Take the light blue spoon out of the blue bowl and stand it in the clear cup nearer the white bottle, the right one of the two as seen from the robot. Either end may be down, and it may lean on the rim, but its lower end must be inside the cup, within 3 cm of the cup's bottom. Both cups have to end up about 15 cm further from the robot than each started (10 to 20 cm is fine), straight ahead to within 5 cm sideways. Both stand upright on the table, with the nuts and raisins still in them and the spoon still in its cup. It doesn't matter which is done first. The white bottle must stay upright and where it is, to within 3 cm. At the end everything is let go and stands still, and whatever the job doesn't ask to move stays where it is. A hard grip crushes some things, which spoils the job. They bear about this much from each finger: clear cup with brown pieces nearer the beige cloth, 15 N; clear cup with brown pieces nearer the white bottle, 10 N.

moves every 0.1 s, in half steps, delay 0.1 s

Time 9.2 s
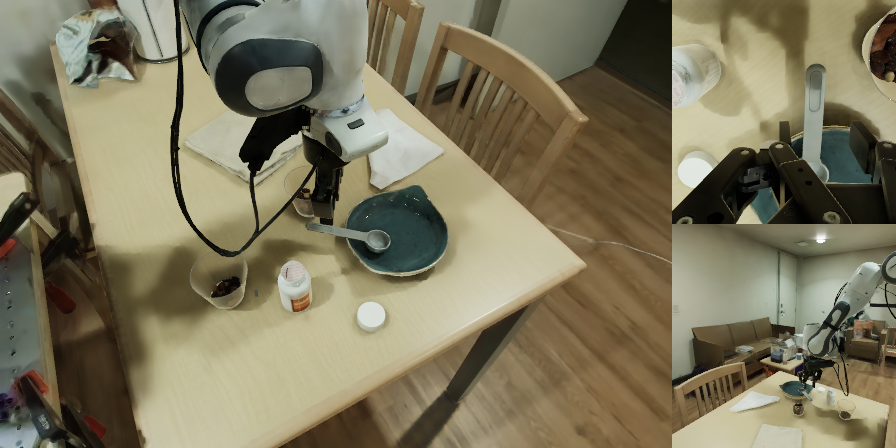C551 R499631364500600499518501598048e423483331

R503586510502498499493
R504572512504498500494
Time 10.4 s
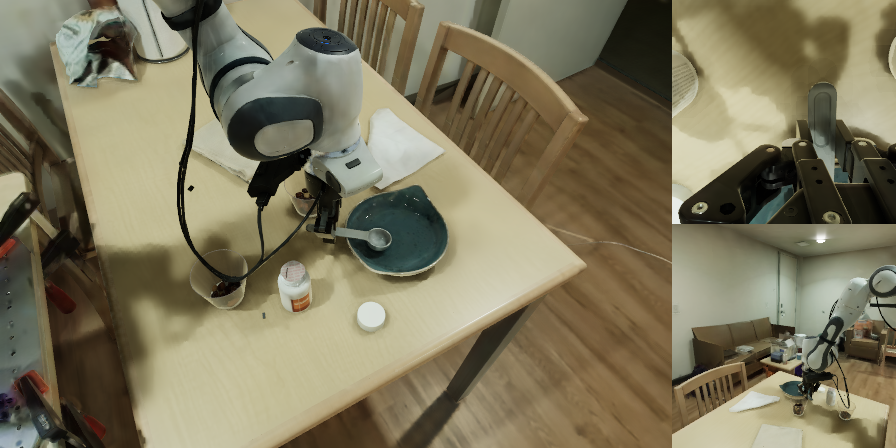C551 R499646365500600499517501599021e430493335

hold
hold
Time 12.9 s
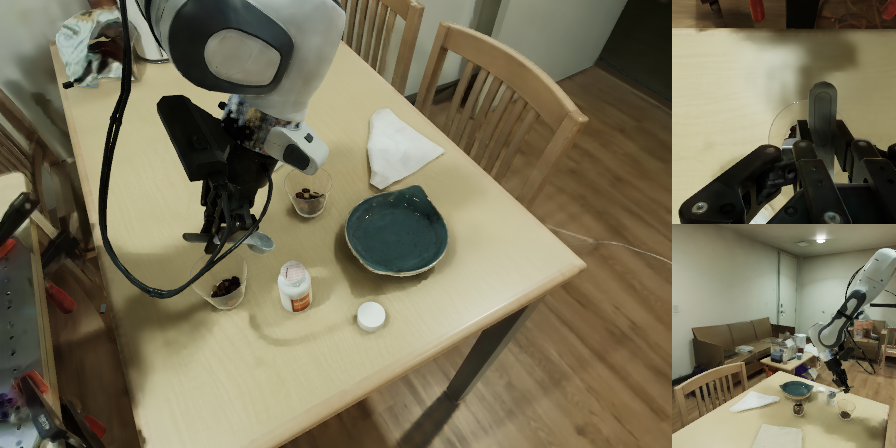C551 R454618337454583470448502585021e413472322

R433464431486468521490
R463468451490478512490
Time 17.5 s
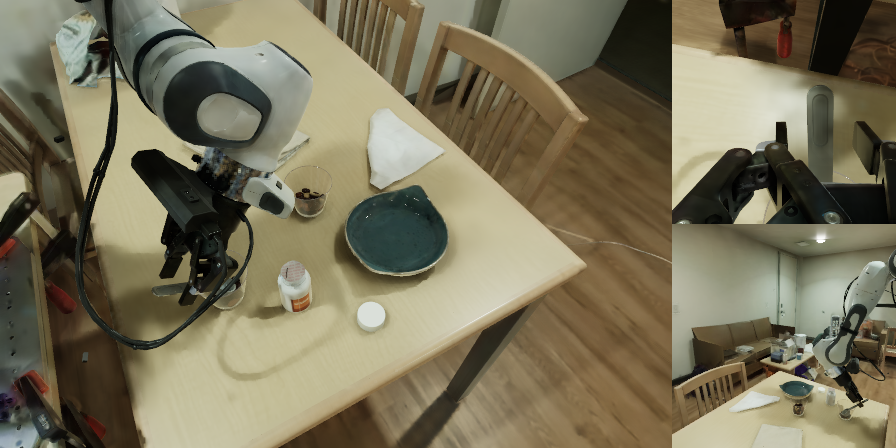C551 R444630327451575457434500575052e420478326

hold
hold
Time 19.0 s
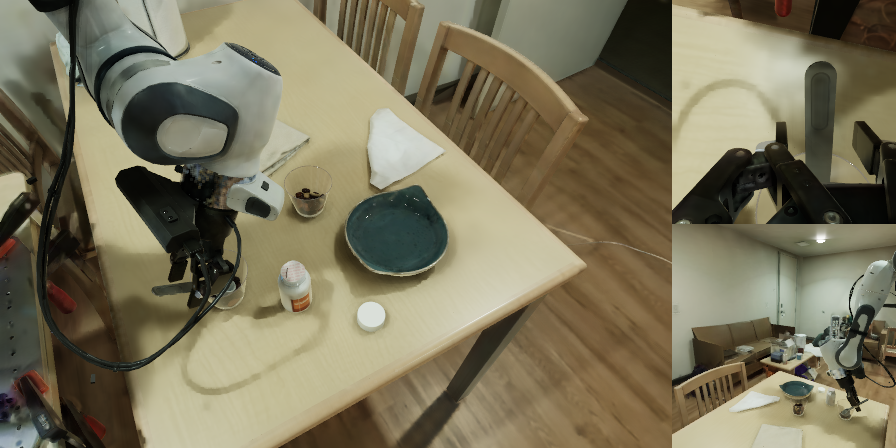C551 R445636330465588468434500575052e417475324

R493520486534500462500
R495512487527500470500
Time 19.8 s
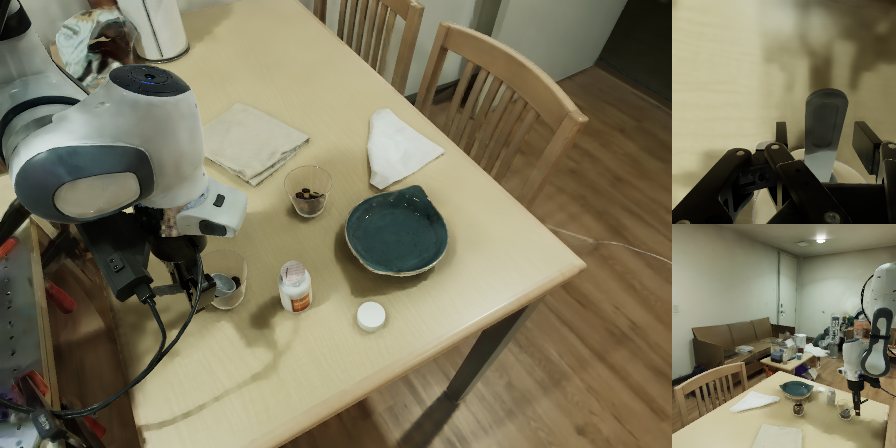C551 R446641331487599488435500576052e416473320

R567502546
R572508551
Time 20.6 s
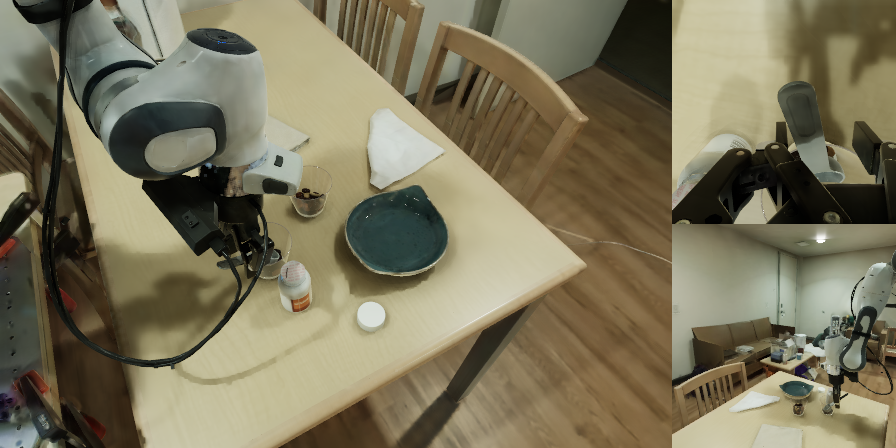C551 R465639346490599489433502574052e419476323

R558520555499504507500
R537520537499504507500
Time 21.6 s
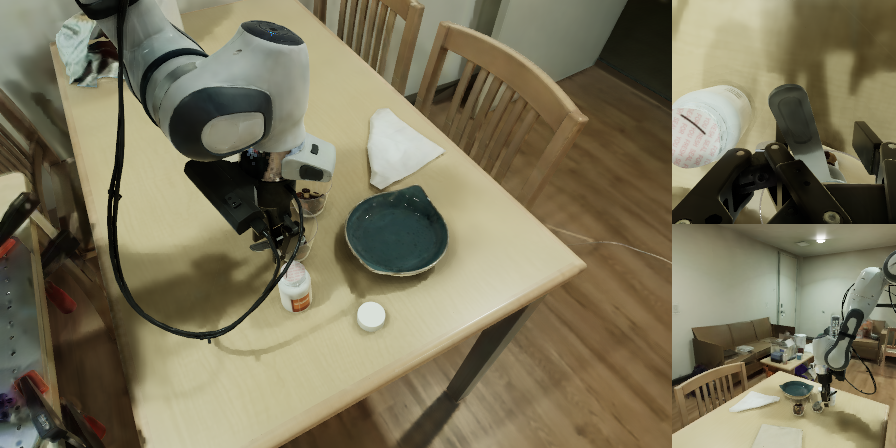C551 R473641353488599488435501576052e424482327

hold
hold
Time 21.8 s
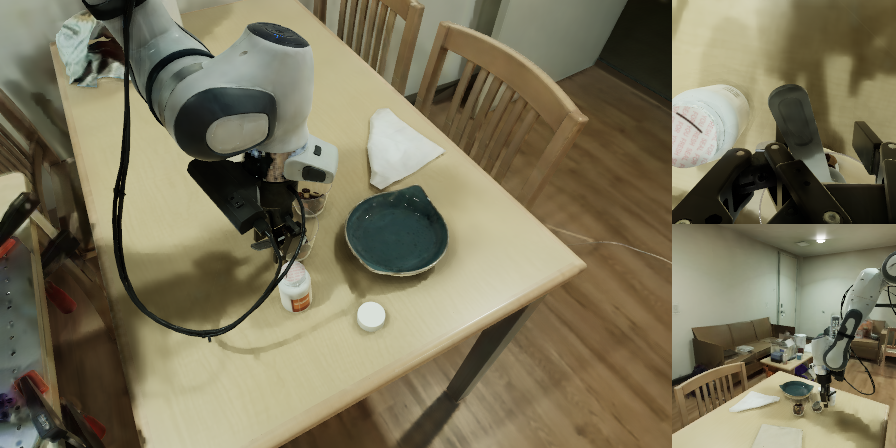C551 R474642354487598488435500576052e425482327

hold
R499496498
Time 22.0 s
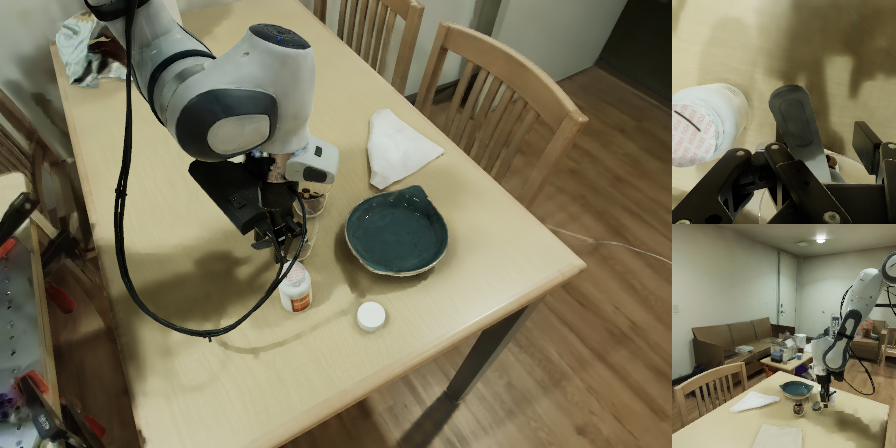C551 R474642354486598488435500576052e425483327

R499496498
R499496498
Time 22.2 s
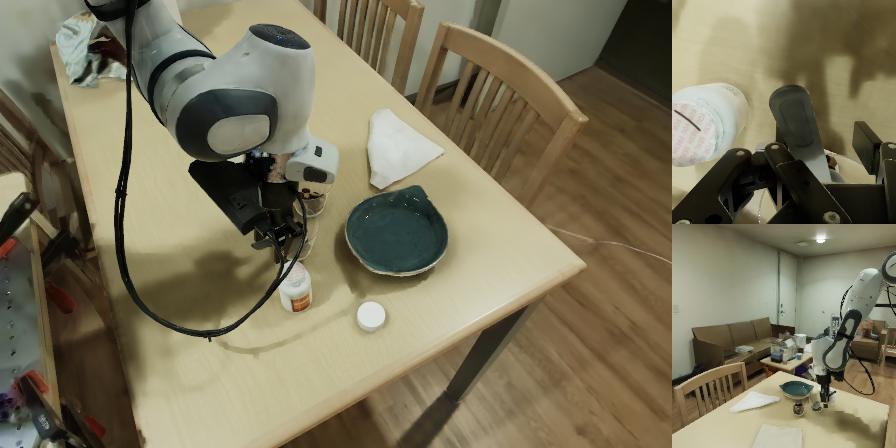C551 R474642354486598488434500576052e425483327

R499496498
R499496498
R499496498
R499496498
R499496498
R499496498
R499496498
R497496499
R497496499
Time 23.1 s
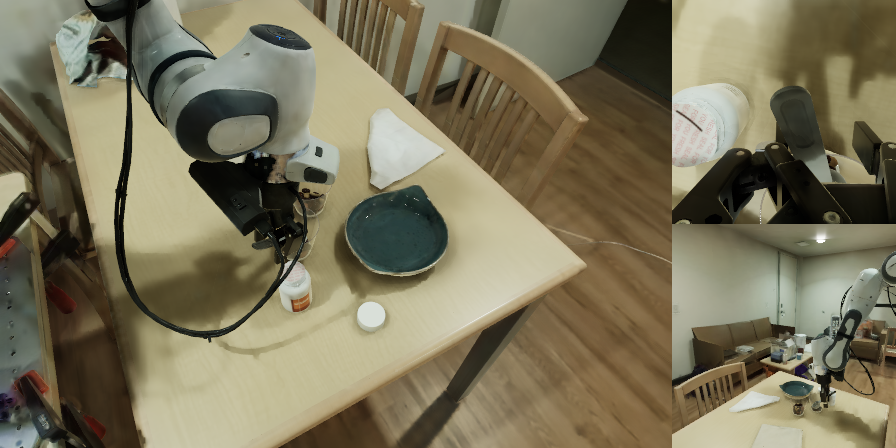C551 R474642354486598489435500576052e425483327

R497496499
R496498497
R491482491
R485466488
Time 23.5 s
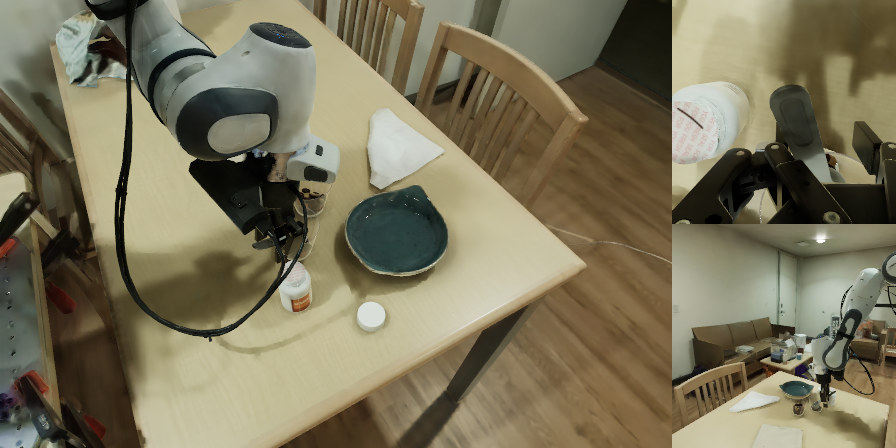C551 R474642354486598489435500576052e425482327

R485434488500500500511
R488406490500500500511
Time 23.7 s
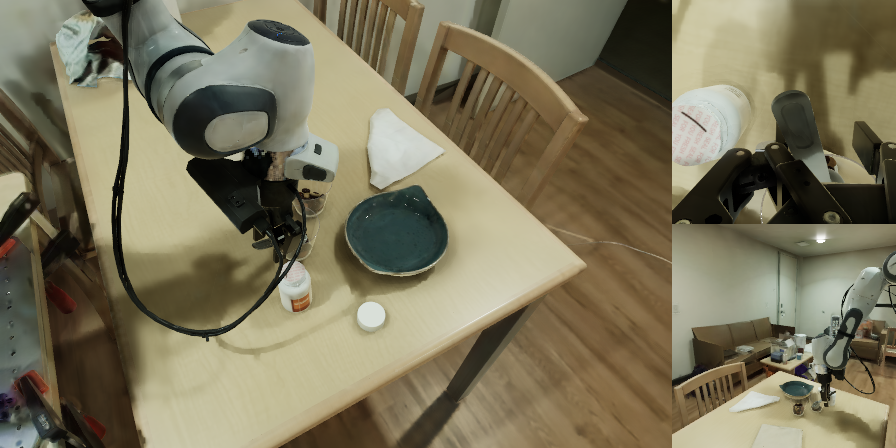C551 R473640353486598488434500576053e423481326

R491372496501500497522
R494350497501500497513
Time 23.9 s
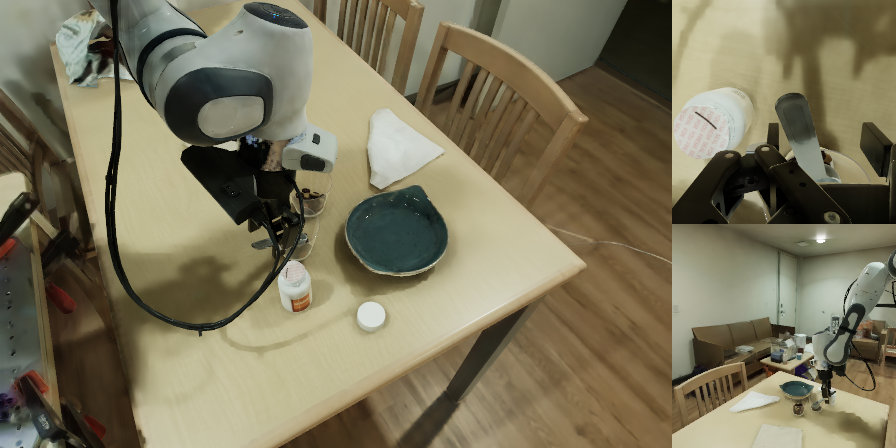C551 R473634353486598488435500576063e420477324

R491348496501498497521
R490356494502500499512
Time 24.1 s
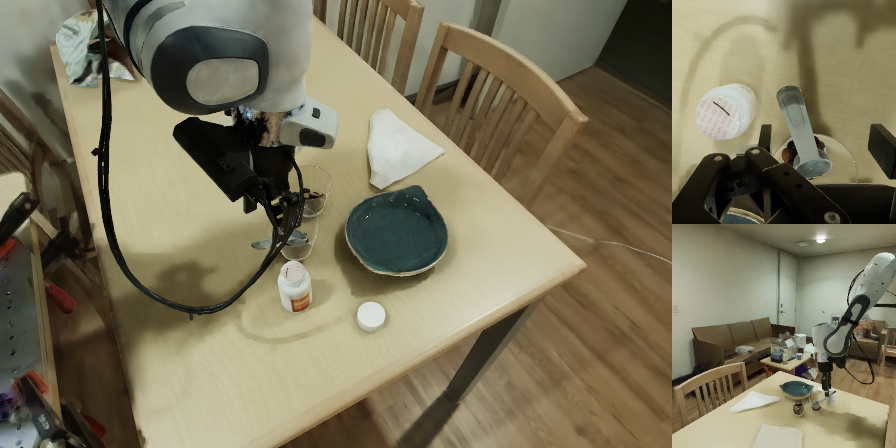C551 R473623353486598488434500575074e414472321

R488388495502500499512
R490418494500500500506
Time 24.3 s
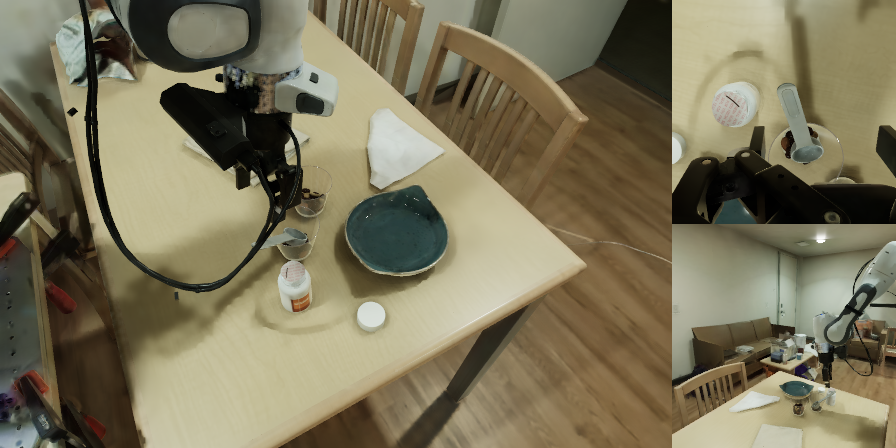C551 R473612353486598488434500575083e406467318

R493456495
R495484498
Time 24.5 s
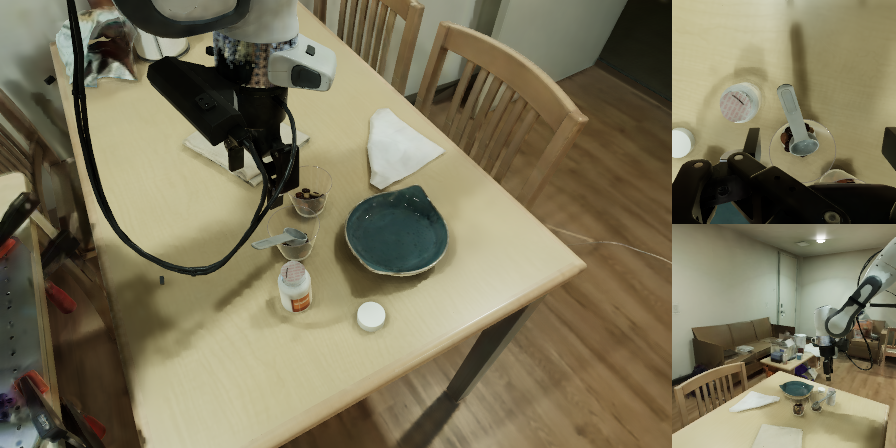C551 R473605353487598488434500575088e401464316

hold
R500508500
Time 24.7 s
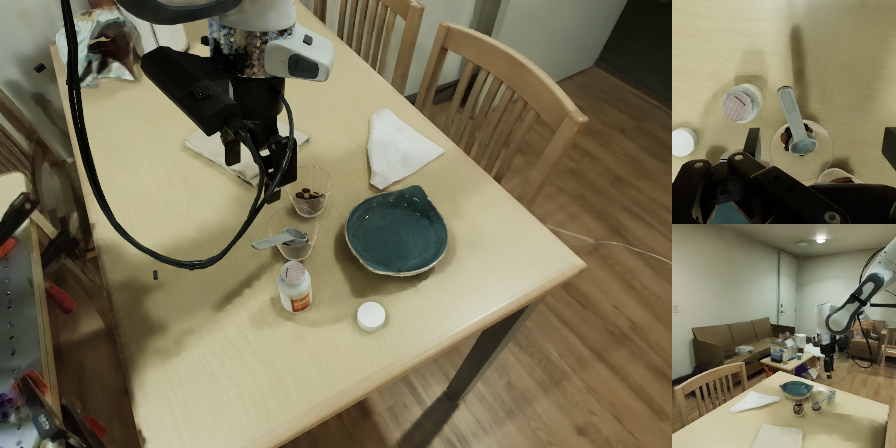C551 R472603352487598488434500575088e400463316

R501508502
R504506503
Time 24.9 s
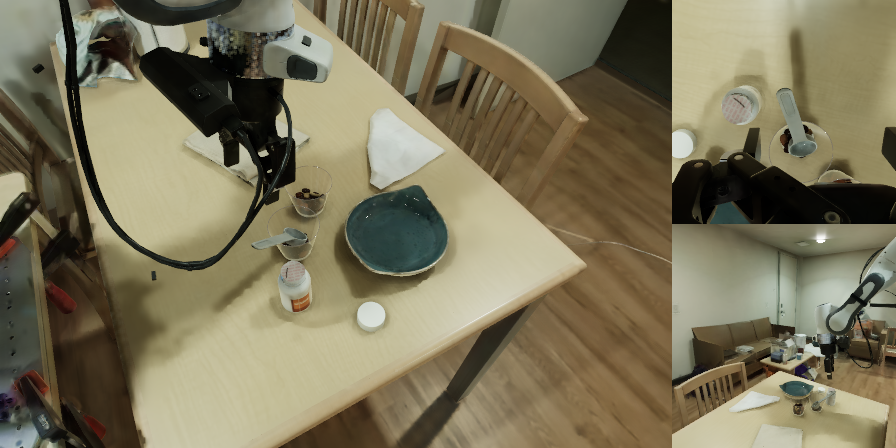C551 R472603352486598488434500575088e400463316

R504506503
R504506503
R504506503
R504506503
R505506502
R505504502
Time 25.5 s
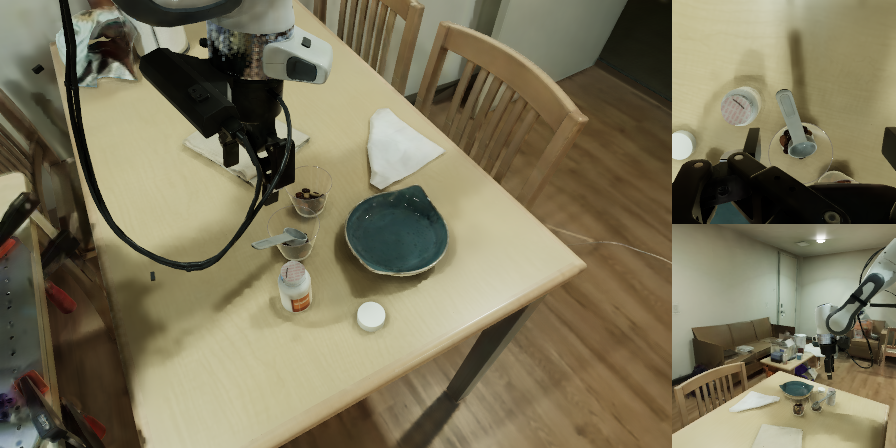C551 R471604352486598488434500575088e400463316

R506502503
R506502503
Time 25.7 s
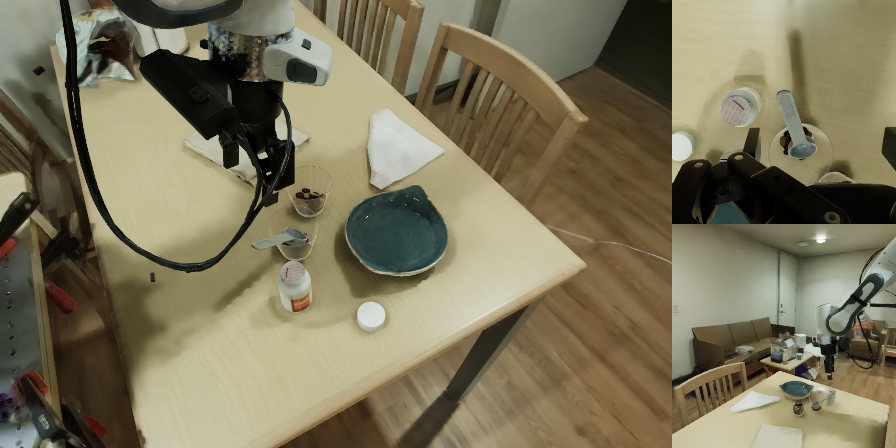C551 R471604352486598488434500575088e400463316

R505500504
R504500503
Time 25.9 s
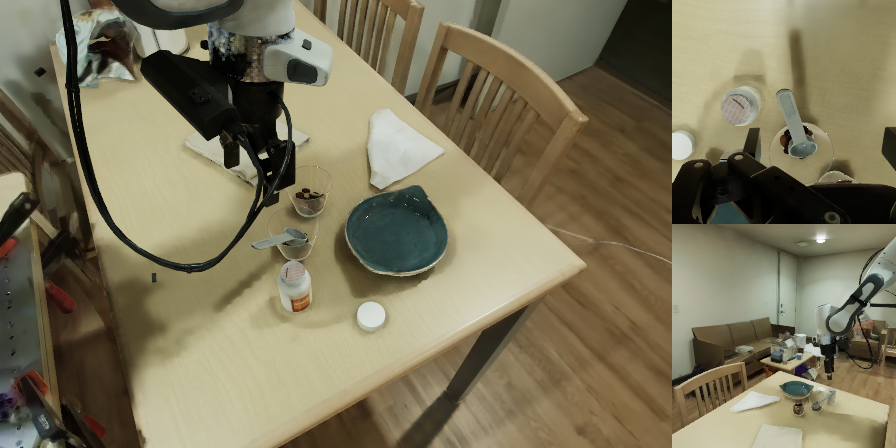C551 R472604352486598488434500575088e400463316

hold
hold
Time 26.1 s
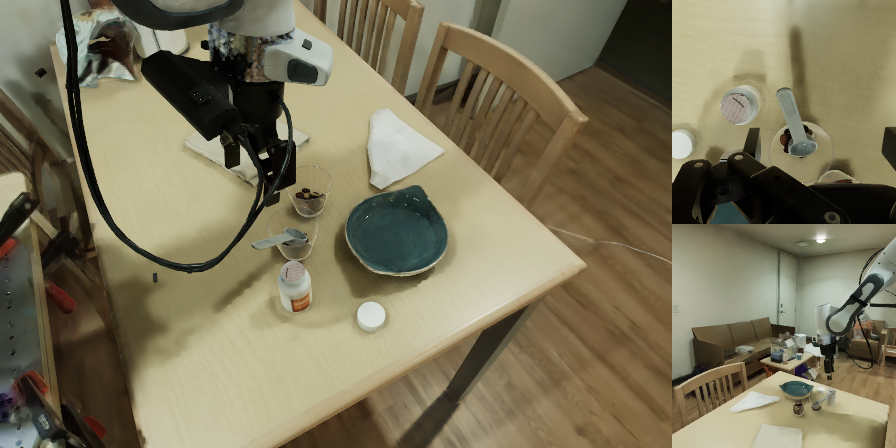C551 R472604352486598488434500575088e400463316

hold
hold
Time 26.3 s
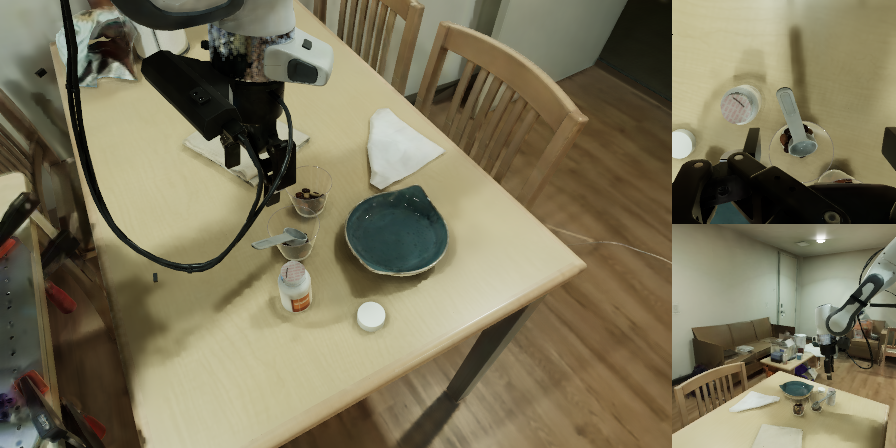C551 R472604352486598488434500575088e400463316

hold
hold
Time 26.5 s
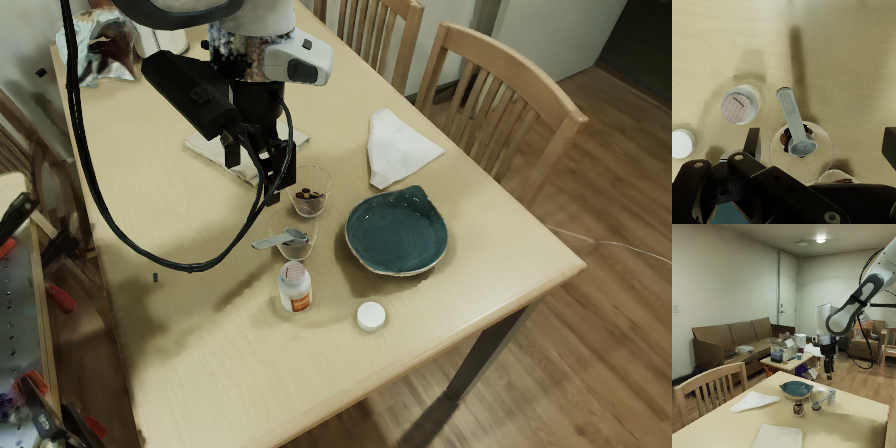C551 R472604352486598488434500575088e400463316

hold
hold
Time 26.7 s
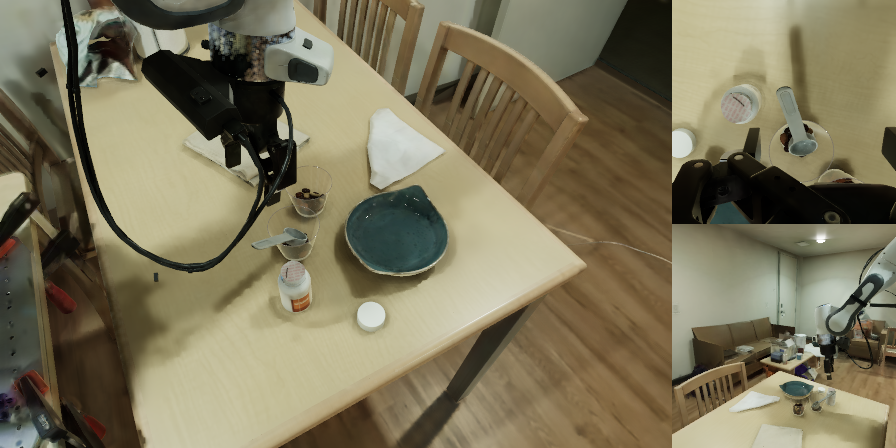C551 R472604352487598488434500575088e400463316

hold
hold
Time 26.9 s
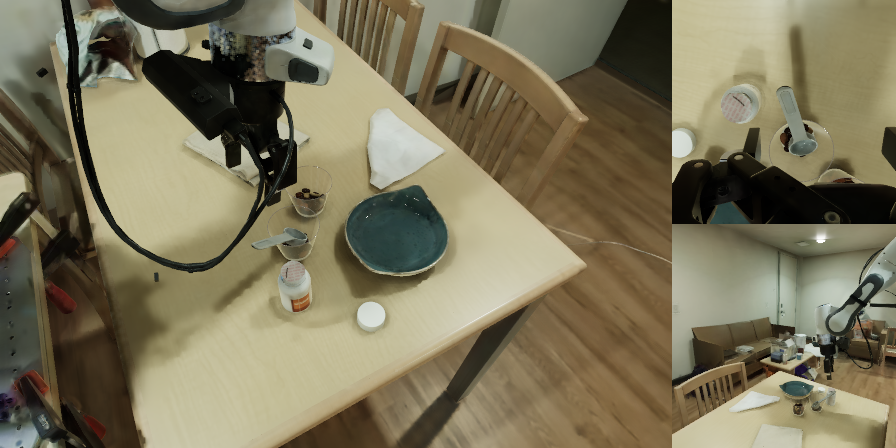C551 R472604352487598488434500575088e400463316

hold
hold
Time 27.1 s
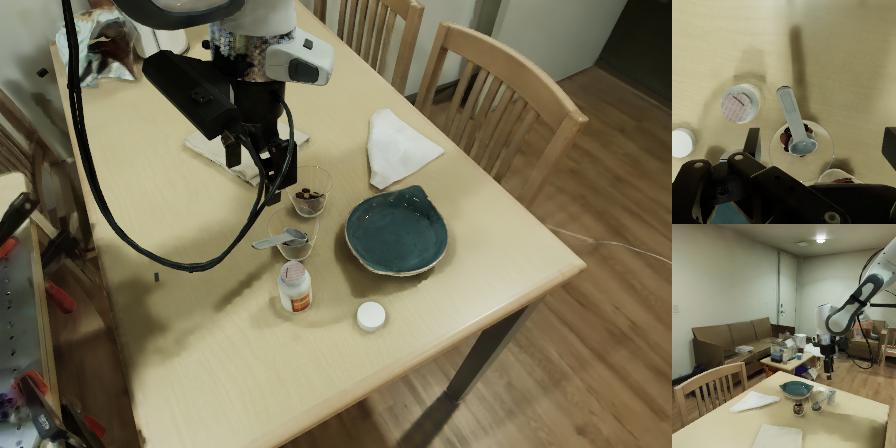C551 R472604352487598488434500575088e401463316

done
